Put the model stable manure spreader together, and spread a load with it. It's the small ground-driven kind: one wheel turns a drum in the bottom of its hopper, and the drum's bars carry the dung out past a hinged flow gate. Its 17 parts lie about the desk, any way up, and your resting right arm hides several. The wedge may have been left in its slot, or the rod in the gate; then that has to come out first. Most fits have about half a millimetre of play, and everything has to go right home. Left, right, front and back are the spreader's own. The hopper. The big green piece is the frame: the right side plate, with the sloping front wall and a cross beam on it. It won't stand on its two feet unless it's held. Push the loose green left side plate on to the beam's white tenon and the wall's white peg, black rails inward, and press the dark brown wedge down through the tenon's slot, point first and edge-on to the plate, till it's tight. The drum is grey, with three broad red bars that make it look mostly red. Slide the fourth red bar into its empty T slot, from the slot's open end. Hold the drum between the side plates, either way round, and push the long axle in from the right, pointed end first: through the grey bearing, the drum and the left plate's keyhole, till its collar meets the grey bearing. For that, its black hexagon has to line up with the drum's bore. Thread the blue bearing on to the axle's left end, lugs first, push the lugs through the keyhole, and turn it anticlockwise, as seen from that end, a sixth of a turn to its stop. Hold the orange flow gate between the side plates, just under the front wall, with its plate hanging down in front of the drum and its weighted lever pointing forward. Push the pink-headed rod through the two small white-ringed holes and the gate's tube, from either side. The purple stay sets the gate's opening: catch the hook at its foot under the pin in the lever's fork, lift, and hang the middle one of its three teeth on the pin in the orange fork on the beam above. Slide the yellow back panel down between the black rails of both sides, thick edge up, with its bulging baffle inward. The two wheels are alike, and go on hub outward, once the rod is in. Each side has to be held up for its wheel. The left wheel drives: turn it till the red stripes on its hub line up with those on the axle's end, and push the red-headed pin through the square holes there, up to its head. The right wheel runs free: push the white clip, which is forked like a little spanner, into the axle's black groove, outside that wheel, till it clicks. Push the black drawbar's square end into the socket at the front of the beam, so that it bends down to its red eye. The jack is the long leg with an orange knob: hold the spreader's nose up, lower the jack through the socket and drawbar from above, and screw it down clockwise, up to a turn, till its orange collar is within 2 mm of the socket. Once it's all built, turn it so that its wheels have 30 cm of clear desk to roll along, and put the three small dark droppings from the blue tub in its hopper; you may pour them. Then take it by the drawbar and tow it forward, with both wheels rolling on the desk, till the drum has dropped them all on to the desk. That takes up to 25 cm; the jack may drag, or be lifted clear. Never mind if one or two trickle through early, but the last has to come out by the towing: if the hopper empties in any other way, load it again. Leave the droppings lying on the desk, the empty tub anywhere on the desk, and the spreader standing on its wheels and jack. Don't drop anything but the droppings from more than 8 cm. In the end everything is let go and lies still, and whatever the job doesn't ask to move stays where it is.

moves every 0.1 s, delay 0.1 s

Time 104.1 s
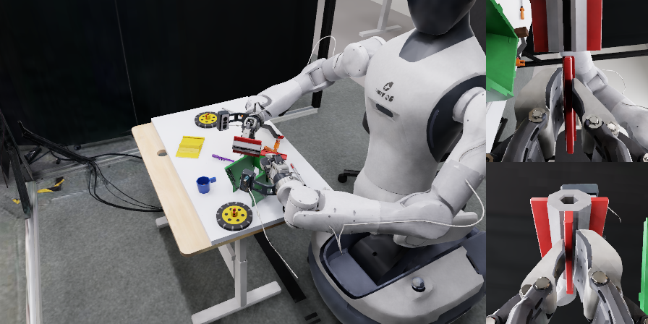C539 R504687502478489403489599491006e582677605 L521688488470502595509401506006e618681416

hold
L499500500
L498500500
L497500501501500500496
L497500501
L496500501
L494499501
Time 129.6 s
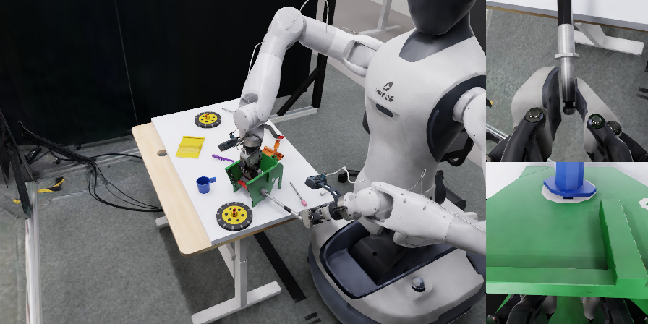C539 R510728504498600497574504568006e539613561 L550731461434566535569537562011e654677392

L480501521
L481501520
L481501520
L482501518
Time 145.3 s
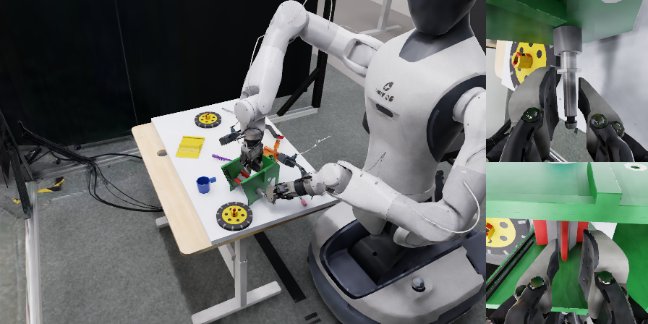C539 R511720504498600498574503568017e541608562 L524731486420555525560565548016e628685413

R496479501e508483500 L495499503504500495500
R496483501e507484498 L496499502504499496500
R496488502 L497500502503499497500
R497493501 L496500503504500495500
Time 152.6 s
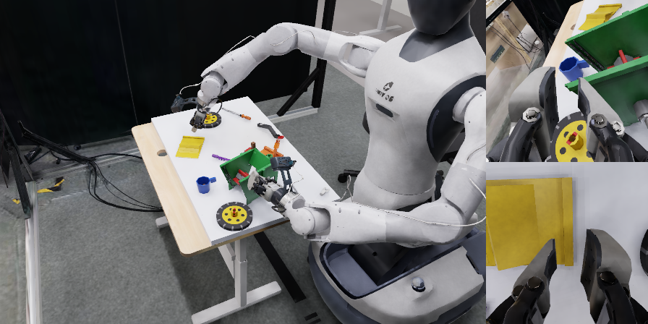C539 R452733588462592510515495599021e539628575 L510701479437502577571540557016e622679408

R494516502
R497512502
R497509501
R497508500
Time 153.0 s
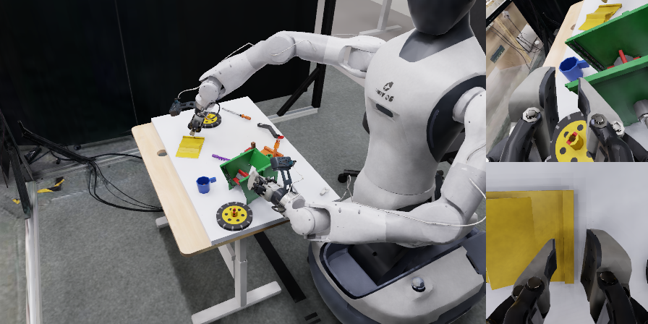C539 R450738588462592510514495599021e538635573 L510701479437502577571540557016e622679408

R498508501
R499507501
R499507501
R498507500
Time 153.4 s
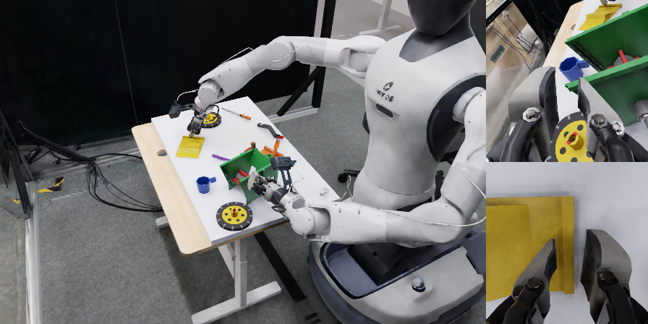C539 R449741589462592510514495599021e538640572 L510701479437502577571540557016e622679408

R498507500
R499504500500499500479
R501503500500499500479
R503502501500500500490
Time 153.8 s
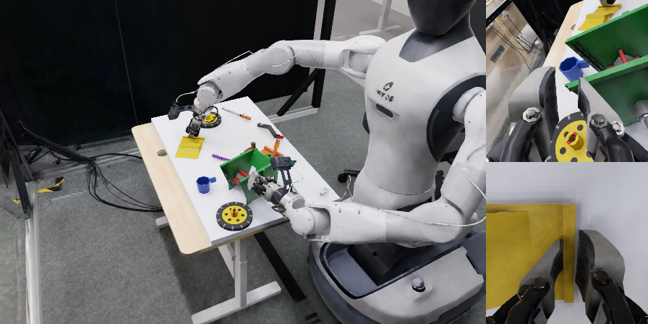C539 R448742588461592510513495599010e538643571 L510701479437502577571540557016e622679408

R503502501500500499492
R503502501500500499492
R502502501500500499492
R502502501
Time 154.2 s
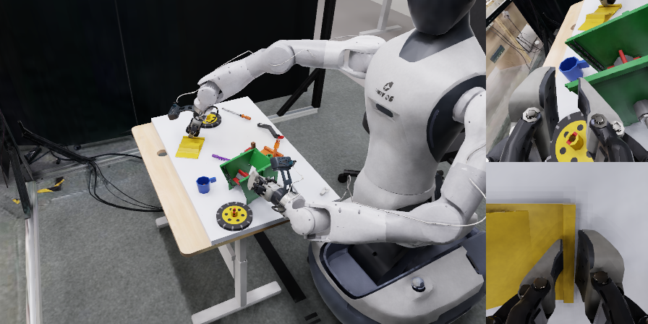C539 R448742589461592510513495599009e538642571 L510701479437502577571540557016e622679408

R502502501
R502502501
R502502501
R502502501
R502502501
R502502500
R502502500
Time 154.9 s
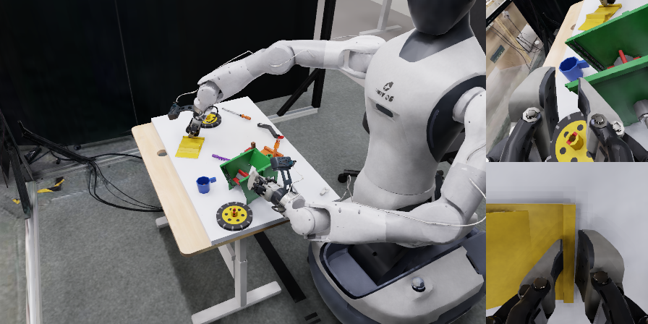C539 R448742589461592509513495599009e538642571 L510701479437502577571540557016e622679408

R502502500
R502502500
R502502500
R502502500
R502502500
R502495500
R502487500
R499480502
R496476503
R496484502
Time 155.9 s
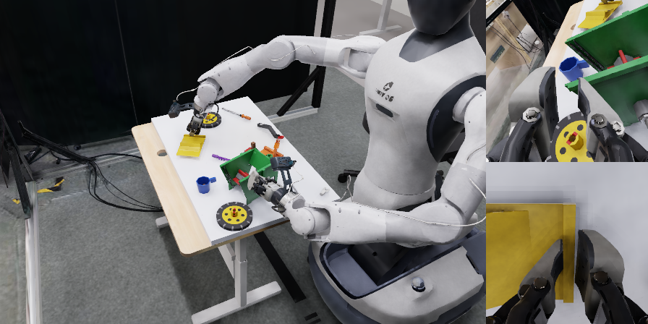C539 R449738588463593509513495599009e538638572 L510701479437502577571540557016e622679408

R496492502
R497496503
R497496503
R497496503
R497496503
R497496503
R498497502
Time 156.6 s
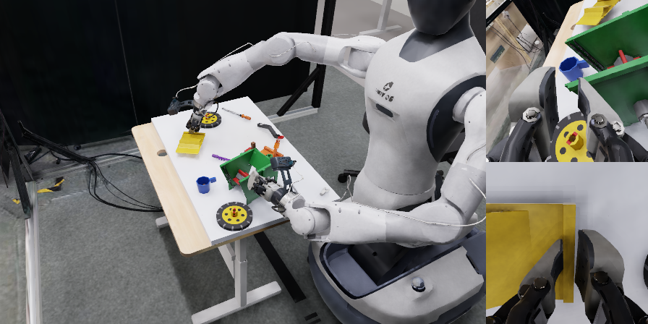C539 R449736588463592509513495599009e538635573 L510701479437502577571540557016e622679408

R499498501
hold
hold
hold
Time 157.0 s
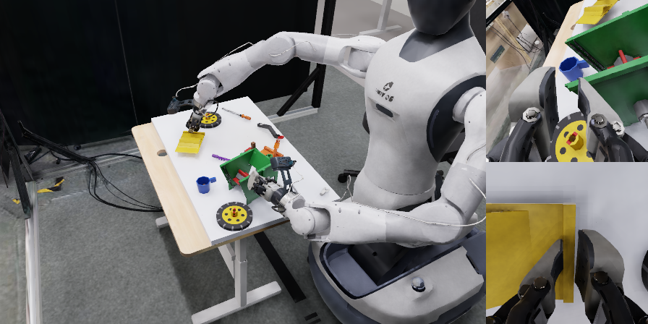C539 R448735589462592509513495599009e538634573 L510701479437502577571540557016e622679408

R502492488499495499492
R506485475499489498492
R507482470499488497492
R507482469498487497492
R508482468498486497492
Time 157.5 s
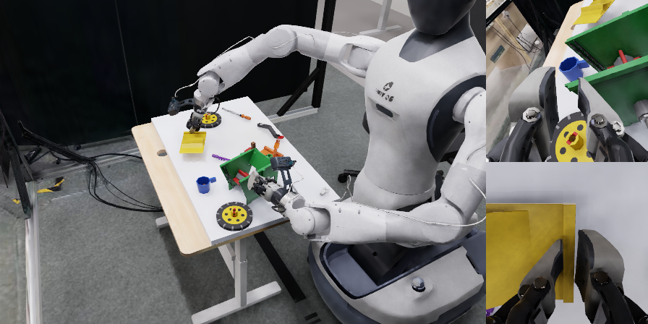C539 R451729579465594502496497600009e539627573 L510701479437502577571540557016e622679408

R507483472499488498492
R507483471498487498492e504485504
R508482469497485498492e505486507
R505485472496489499492
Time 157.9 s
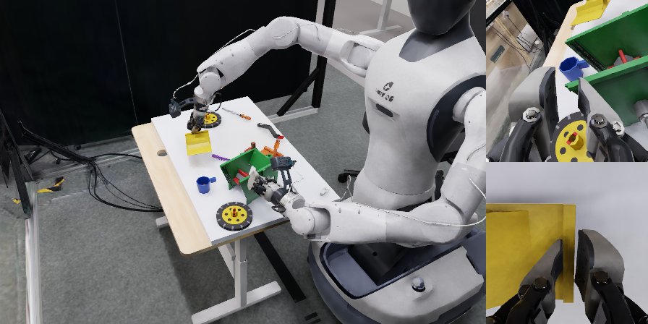C539 R454724569468595495479498598009e539621573 L510701479437502577571540557016e622679408

R506484473495487500492
R509483470495484500492
R505487479497489501492
R505487479496488501492
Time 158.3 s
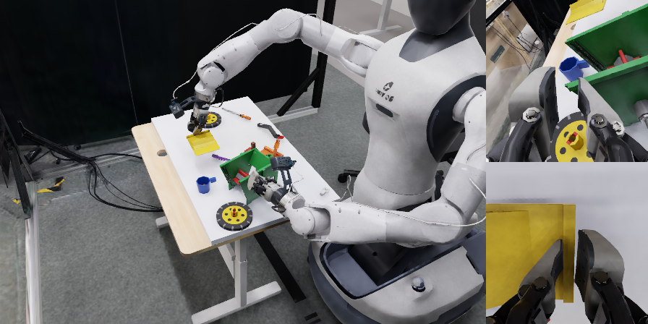C539 R457718558471594483461504592009e541616574 L510701479437502577571540557016e622679408

R509484472494484501492
R509481468493483502492
R509481468493482503492
R508482469493482504492e505497511
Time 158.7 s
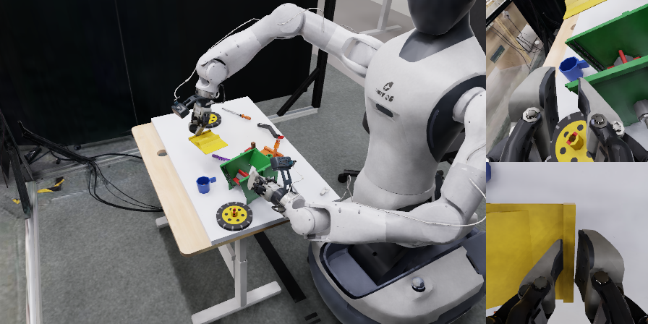C539 R460712548474592470441509580009e543613576 L510701479437502577571540557016e622679408

R508482470492483505492e505499513
R508482468490484506492
R509482470491484506492
R510483472491484506492
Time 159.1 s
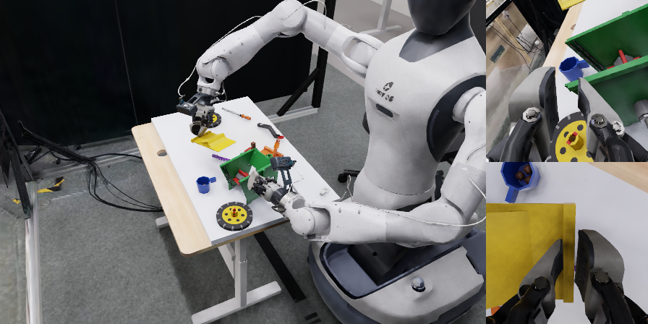C539 R463705536477586454422511561009e544612579 L510701479437502577571540557016e622679408

R509484473490484507492
R509485474490485508492e504507514
R509485474491486509492e504509515
R509483472490486509492
